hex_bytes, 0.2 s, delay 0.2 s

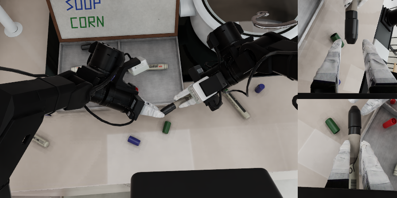R 79 598 215, -73 64 -25, -51 -25 82, 16. L 18 597 192, 83 55 -11, 36 -68 -63, 30. Camera 684, 0 94 35, 100 0 0

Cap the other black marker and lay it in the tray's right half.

7EF8F98777857BF8EEFFF7E27E17AF81774B8E4B1B
